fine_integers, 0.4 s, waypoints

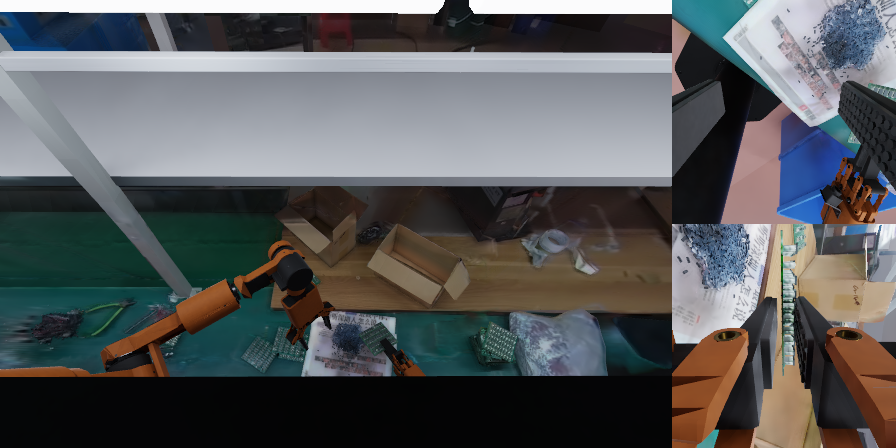R 336 -144 126, 81 45 -37, 34 16 93, 11. L 339 48 199, -20 -18 -96, 67 -74 1, 71. Base. Camera 56 1 1055, 61 0 -79, 0 -100 0
33616,-14440,12606,11511,19010,13015,1055,33915,4822,19875,28145,10780,-3830,7138,0,0,0

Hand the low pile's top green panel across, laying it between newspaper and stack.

34180,-17846,11957,12335,18640,12285,0,33915,4822,19875,28131,10773,-3817,7260,-1,1,-1
